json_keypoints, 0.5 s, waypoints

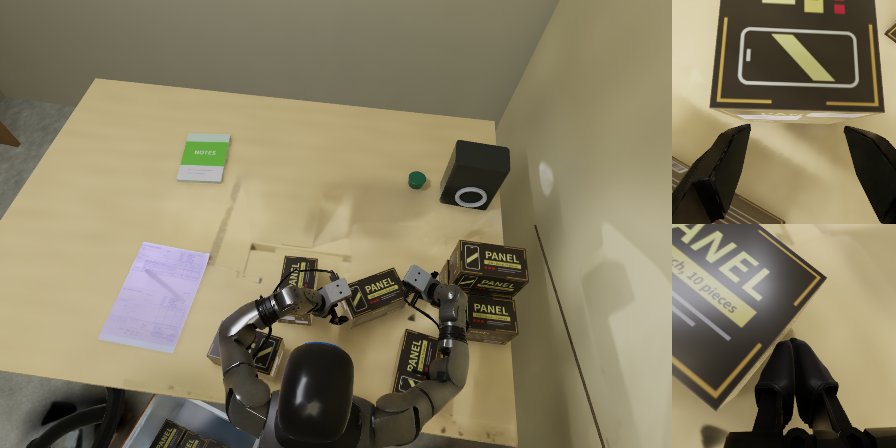R 380 -193 64, 44 64 -63, 88 -43 19, 0. L 292 -23 67, 24 -57 -79, -90 -44 5, 67. Camera -100 -15 1121, 53 2 -85, 8 -100 2
{"right": {"points": [326.4, -269.3, 140.0, 370.8, -188.6, 62.4, 388.4, -197.2, 66.1]}, "left": {"points": [263.9, 45.5, 161.6, 253.3, -42.4, 69.6, 331.2, -4.0, 65.1]}}

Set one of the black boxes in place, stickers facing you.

{"right": {"points": [325.1, -247.9, 141.0, 364.6, -161.3, 67.2, 382.7, -168.9, 70.7]}, "left": {"points": [269.3, 29.9, 174.3, 260.7, -62.4, 86.9, 338.4, -26.4, 83.2]}}
